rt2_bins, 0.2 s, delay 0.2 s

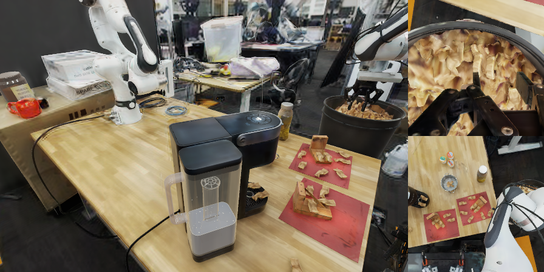R 521 -467 177, 0 1 -100, 87 50 1, 49. Camera 264 598 542, 69 -52 -50, -61 -79 -2

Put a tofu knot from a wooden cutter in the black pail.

0 116 165 135 128 128 156 116
